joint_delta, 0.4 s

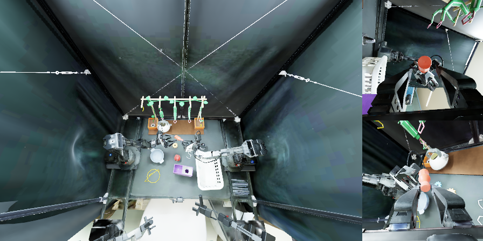R joints 5 -5 28 -85 42 148, 95 -4 266, 60 72 -35, 38 -65 -66, 20. L joints 19 2 59 3 -71 -111, 120 57 243, 27 -95 18, 29 26 92, 50. Camera -217 19 1254, 44 -1 -90, 2 -100 2

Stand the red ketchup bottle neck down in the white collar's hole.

R500500498500501500485 L498511468498517505499
